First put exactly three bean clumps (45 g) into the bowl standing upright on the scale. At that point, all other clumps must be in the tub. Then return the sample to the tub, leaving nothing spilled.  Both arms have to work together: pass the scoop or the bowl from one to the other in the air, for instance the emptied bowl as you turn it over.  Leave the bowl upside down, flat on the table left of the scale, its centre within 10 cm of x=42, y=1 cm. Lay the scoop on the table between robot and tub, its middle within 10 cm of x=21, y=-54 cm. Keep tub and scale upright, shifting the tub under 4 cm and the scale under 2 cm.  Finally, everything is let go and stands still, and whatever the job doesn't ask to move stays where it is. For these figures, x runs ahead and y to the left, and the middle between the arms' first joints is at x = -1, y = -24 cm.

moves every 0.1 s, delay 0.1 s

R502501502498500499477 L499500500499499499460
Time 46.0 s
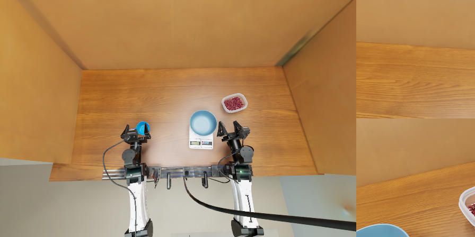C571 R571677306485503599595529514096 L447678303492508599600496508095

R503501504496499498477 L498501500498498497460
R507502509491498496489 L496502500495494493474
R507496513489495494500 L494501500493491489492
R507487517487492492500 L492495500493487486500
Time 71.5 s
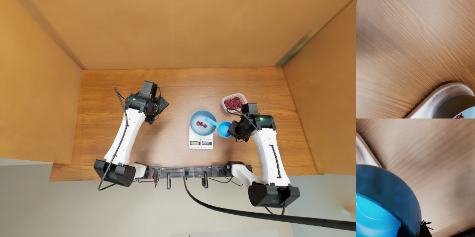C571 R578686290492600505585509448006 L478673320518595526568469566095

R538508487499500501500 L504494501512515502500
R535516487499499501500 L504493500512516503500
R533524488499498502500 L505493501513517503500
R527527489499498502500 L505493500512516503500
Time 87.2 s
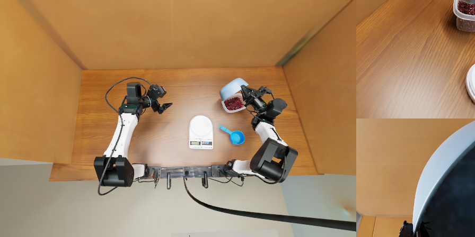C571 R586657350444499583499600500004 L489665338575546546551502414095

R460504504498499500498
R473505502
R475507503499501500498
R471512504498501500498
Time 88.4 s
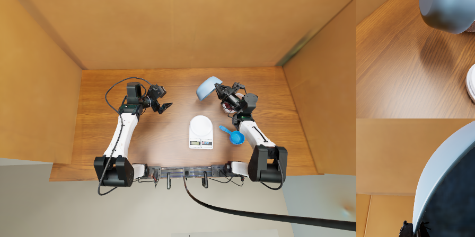C571 R551657352435501576499600498004 L489665338575546546551502414095

R462515506498499499498
R472515508
R472514510499501499498
R469511512500500499498
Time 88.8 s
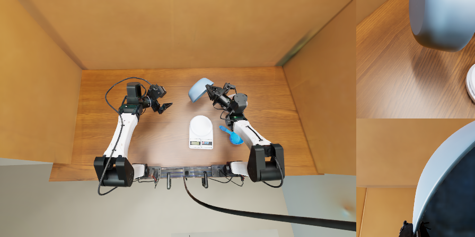C571 R539659351431503573500600496004 L489665338575546546551502414095

R462509512500499499498
R471504512
R475502512502501499498
R478503512502501499498
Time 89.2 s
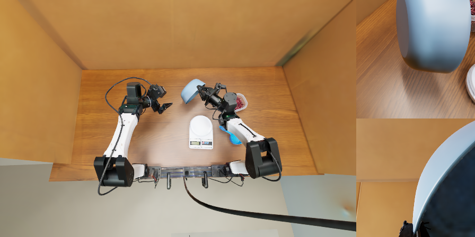C571 R528661351429504570500600495004 L489665338575546546551502414095

R478505511
R480506510501501499498
R484504510
R487503510502501500498
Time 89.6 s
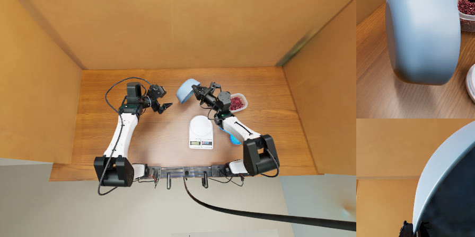C571 R521661352428504569501600495004 L489665338575546546551502414095

R492504510
R492504509
R490504509501501499498
R488503508
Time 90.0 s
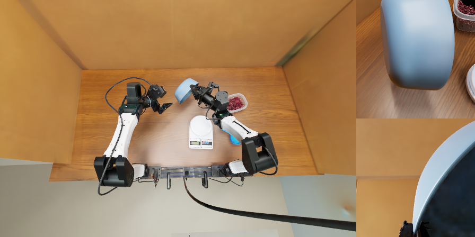C571 R519662353427504569501600495004 L489665338575546546551502414095

R488503508501500499498
R490506508
R493507508
R495507508
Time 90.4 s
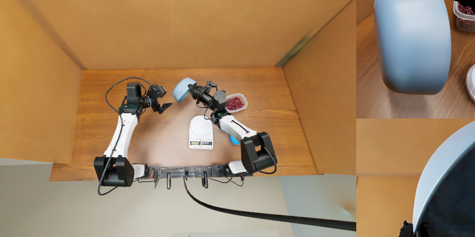C571 R517661353427503568501600496004 L489665338575546546551502414095

R496507508
R496506508
R496507508
R497506506
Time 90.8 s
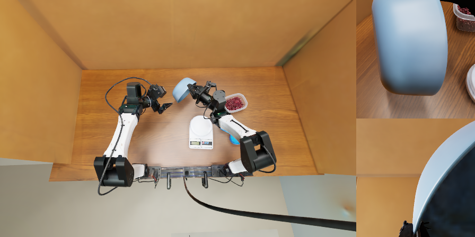C571 R516662354427504568502600495004 L489665338575546546551502414095

R499502503
R499497502
R500496501
R500498500
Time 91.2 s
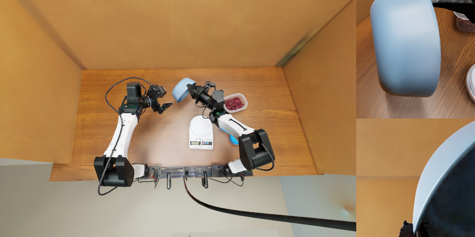C571 R516663355428504569502600496004 L489665338575546546551502414095

hold
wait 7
L503501503
L506503506
L512508514
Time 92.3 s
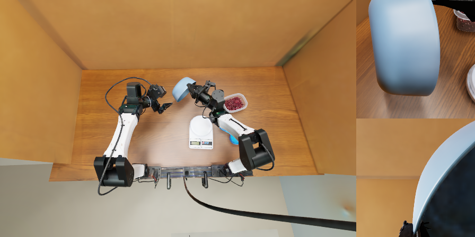C571 R516662355428504569502600497004 L489664338575546547552504414095

L518514519
L522520521496500501500
L520519521496499501500
L517511520
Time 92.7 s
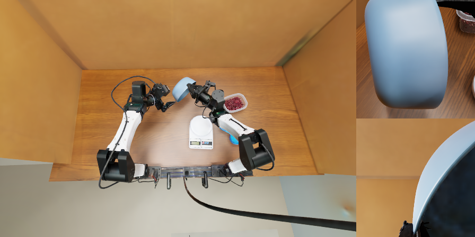C571 R516662355428504569502600497004 L495670342576547546550503414095

L513503518
L512501516
L511501515
L512502514
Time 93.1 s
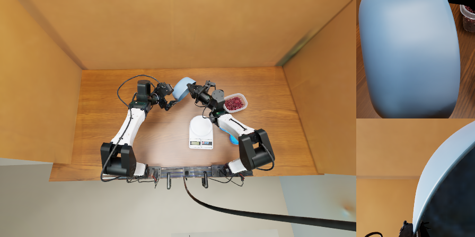C571 R516662355428504569502600497004 L498672345575547546551504414095

L511502513
L510501512
L510501512
L511501512
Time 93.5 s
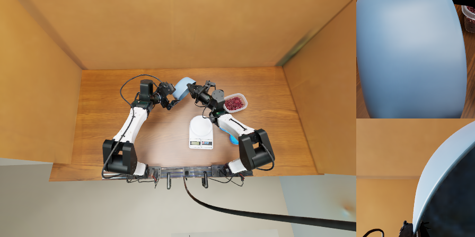C571 R516662355428504569502600497004 L500673346575547546551503414095

L509500511
L507499510
L505498510500500499495
L505497509500500499495
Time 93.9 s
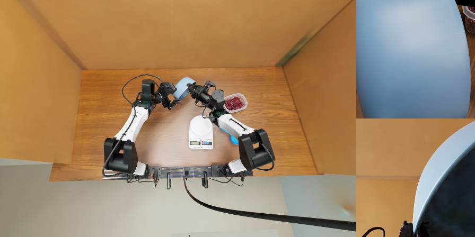C571 R516662355428504569502600497004 L501674347575547546551503414093

L505498508500500499490
L505497508500500499490
L504499506500500500490
L503499503500500500490
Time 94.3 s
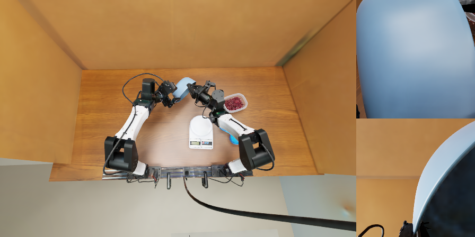C571 R516663355428504569502600496004 L502673349575547546551503414079

L501500501500500500490
L500500501500500500490
L500500501500500500490
L499500502500500500495
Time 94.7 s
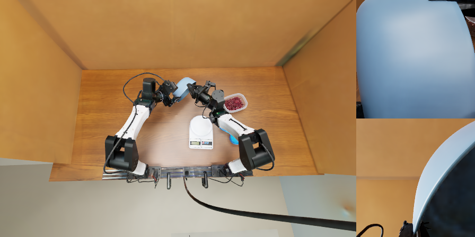C571 R516663355428504569502600496004 L502673349575547546551503414074

L499500501500499500495
L499499501500499500495
L499499501500499500505
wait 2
R499500499500499501540
R499500499500499501540
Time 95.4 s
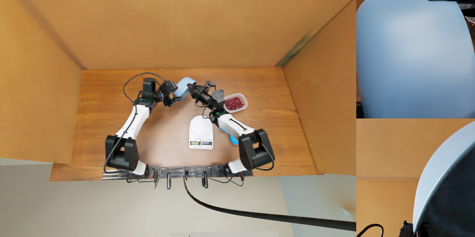C571 R516662355428503569502600497019 L502673349575547546551502414074

R499501500499500500523
R500503500 L501499499
R500502500 L501498498
R500502500 L501498498
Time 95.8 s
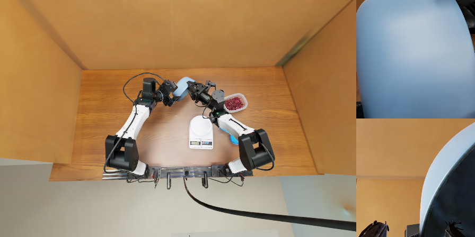C571 R516662355428503569501600497042 L502674350574548547553502415074

R501502499 L501499498
R502501499 L501498498
R508500493500500500528 L501499498
R514498487500500500528 L501499498
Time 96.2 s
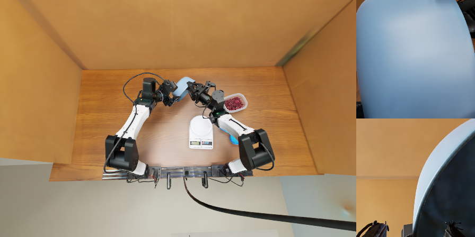C571 R516664354428505569502600495056 L502673350574547547552502415074

R521494480501500500514 L499500498502501502500
R526483477504500501500 L496501498502500503500
R523481481505500502500 L489504496505499508500
R517484485504499501500 L482507494507498512500
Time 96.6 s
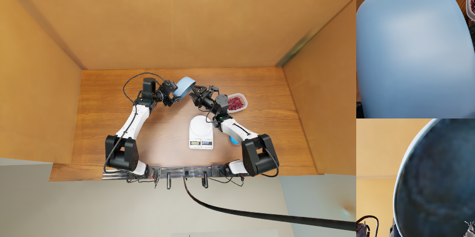C571 R522665348428506569502600493069 L502673350574547547551505414074

R509488491503499501500 L473510491509496518500
R506487495504499501500 L467511487511494521500
R504488497503500501500 L461512488514493524500
R504488498503500501500 L458513489514492525500
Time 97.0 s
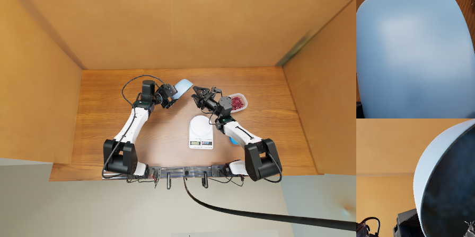C571 R524665346427506568502600493069 L496676346565554553550522416074

R504488498504500501500 L457515490514492526500
R504488498504500501500 L457515491514492526500
R503489499503500501500 L457515491514492526500
R502492499 L456515491513492526500
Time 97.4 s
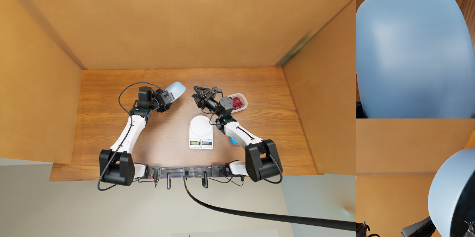C571 R525663346427504568501600495069 L487680344550558564545546423074

R501495500 L455519490513492526500
R500498500 L454522489513491526500
L453527487512491526500
L452531485511491526500
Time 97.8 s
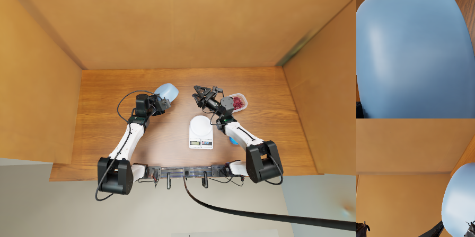C571 R525662346427503568501600496069 L476685341534556576536567435074

L462524488506492520500
L462525487505492519500
L460524488508492520500
L465522487506493516500
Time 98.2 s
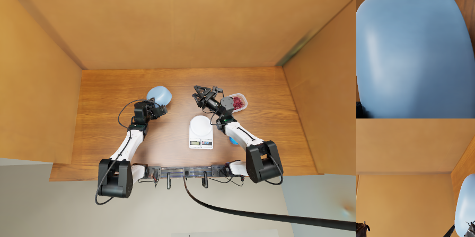C571 R525662346427503568501600496069 L467691340520551584525580445074

L464527484504493518500
L462528485507493519500
L468526486504493516500
L469537483499492516500
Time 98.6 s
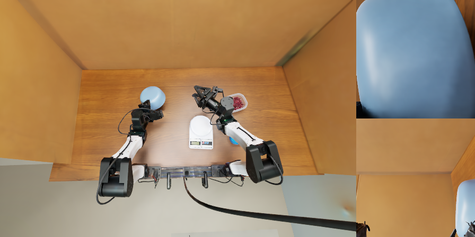C571 R525662346427503568501600496069 L458695338510543590513589456074

L468538484501492516500
L470539485500493514500
L474544484496493511500
L483538486495495507500
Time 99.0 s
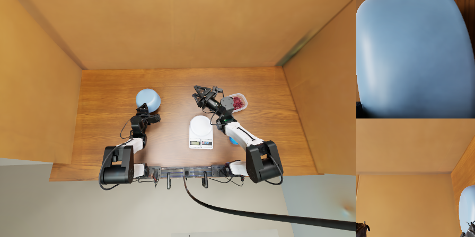C571 R525662346427503568501600496069 L452703336502537593503593463074

L488532488495495504500
L490525488495495502500
L490520489495495501500
L491516489496495501500
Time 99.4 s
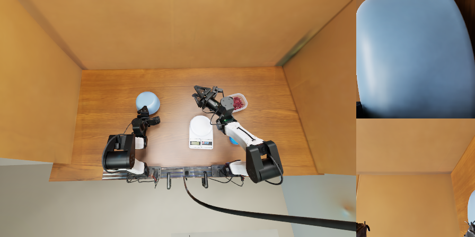C571 R525662346427503568501600496069 L451709336501538593500593462074

L491513489496495501500
L490512489496495500514
L491511489496495500513
L491511489496495500507
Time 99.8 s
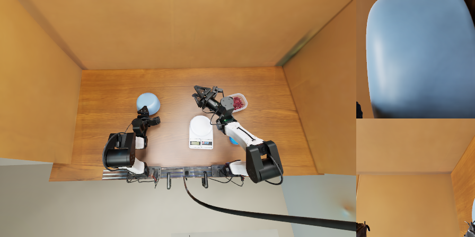C571 R525662346427503568501600496069 L451709336501537593500593463086

L491512489495495500500
L492510491496495500500
L494506495497496500500
L497504495497498500500
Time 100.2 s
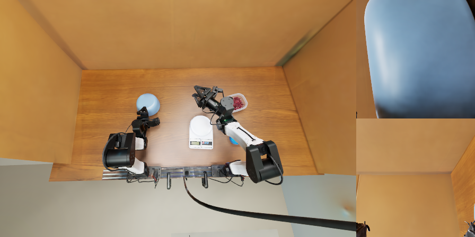C571 R525662346427503568501600496069 L450711334498540592500592460086

L499502495
L500497492497500499500
L500495490496500499500
L501487487497500499500
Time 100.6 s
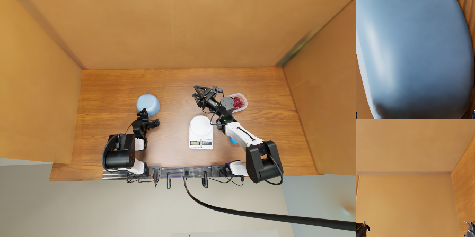C571 R525662346427503568501600496069 L449713330497546589501589454086

L502484485496500499500
L502477483497500499500
L501473486499500499500
L501474490500500499500
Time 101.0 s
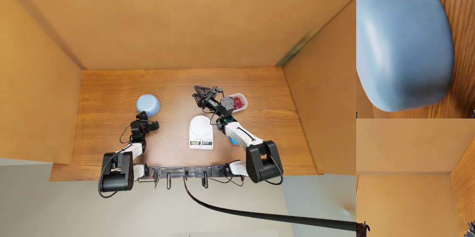C571 R525662346427503568501600496069 L449709324497554584501584446086

L501478494
L501478498501500499500
L501477501
L500475504504500500500
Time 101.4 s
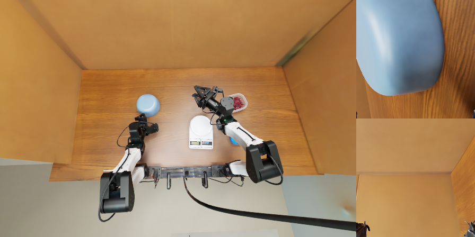C571 R525662346427503568501600496069 L449708319497558581502581442086

L500474506505500500500
L500478507504500500500
L501478507504501500500
L501478506503501499500
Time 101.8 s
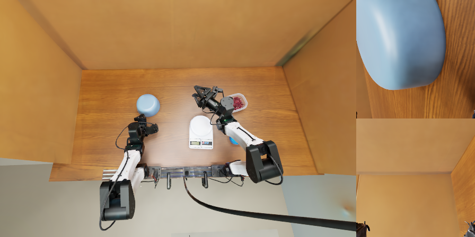C571 R525662346427503568501600496069 L449705318496559581502581441086

L501477506504501499500
L501478508505501500500
L502481509505501500500
L502484508504501499500
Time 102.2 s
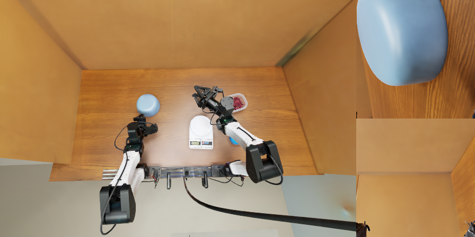C571 R525662346427503568501600496070 L449704317496559581502581441086

L502484508504501499500
L502484508504501499500
L502484508504501499500
L502487507503501499500
L503493504
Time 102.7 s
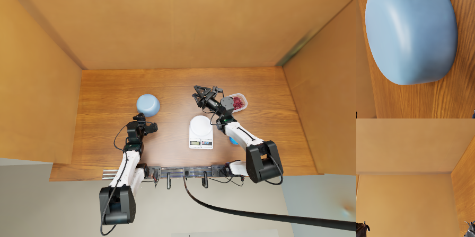C571 R525662346427503568501600496070 L449700319496556582502583444086

L503497501
L502499500
L502499500
hold
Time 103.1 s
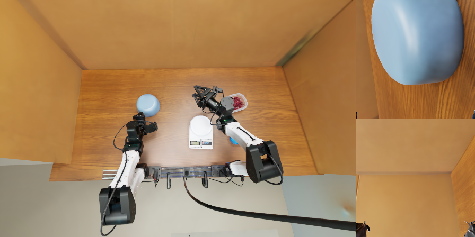C571 R525662346427503568501600496070 L449700319496556583502583444086

hold
hold
hold
hold
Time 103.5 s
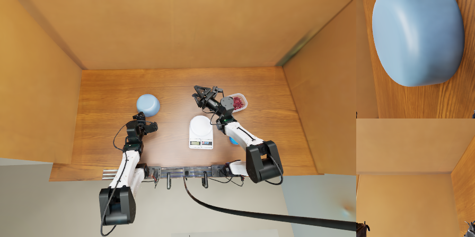C571 R525662346427503568501600496070 L449700319497556583502583444086

hold
hold
hold
hold
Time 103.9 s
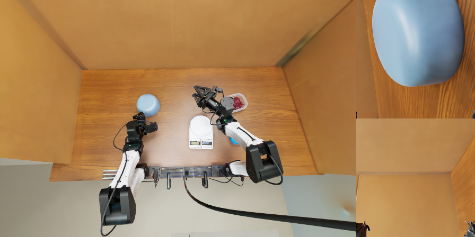C571 R525662346427503568501600496070 L449700319497556583502583444086

hold
hold
hold
hold
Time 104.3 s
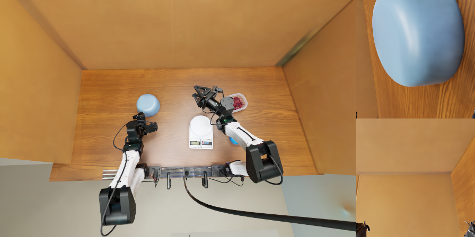C571 R525662346427503568501600496070 L449700319497556583502583444086

hold
hold
hold
hold
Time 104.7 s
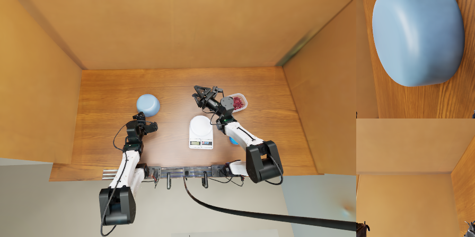C571 R525662346427503568501600496070 L449700319497556583502583444086

done
